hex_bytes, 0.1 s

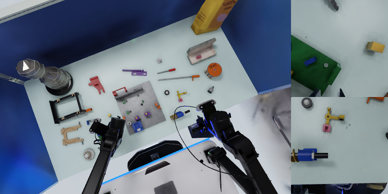R 253 774 34, -17 88 44, 93 0 36, 33. L -183 901 -32, -30 93 20, 45 -4 89, 20. Camera 968, 0 99 15, 100 0 0

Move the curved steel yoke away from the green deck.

8008008008008008009FE88481282A84A7B9742C58
